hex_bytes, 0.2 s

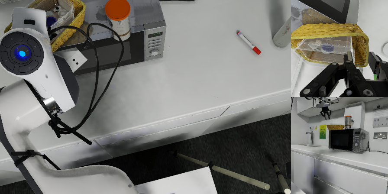R -306 666 376, -31 82 49, -72 13 -68, 34. Camera 1050, 0 95 32, 100 0 0

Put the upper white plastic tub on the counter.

75F7E582E8207C97B79F8
